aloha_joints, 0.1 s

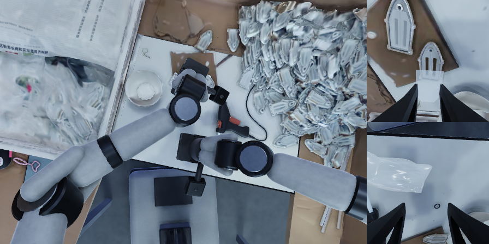R joints -69 52 -90 -118 -35 -11 -50, 314 -48 106, 5 20 -98, 22 95 20, 49. L joints -48 10 -66 -83 -45 35 -75, 508 -51 78, 23 4 -97, -85 49 -18, 25. Camera 322 9 769, 10 -6 -99, -6 -100 6
[-0.834, 0.167, -1.160, -1.457, -0.790, 0.611, -1.309, 0.27, -1.200, 0.909, -1.575, -2.063, -0.614, -0.198, -0.874, 0.54]

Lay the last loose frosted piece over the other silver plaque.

[-0.820, 0.155, -1.158, -1.432, -0.798, 0.615, -1.294, 0.20, -1.200, 0.909, -1.575, -2.063, -0.614, -0.198, -0.874, 0.55]
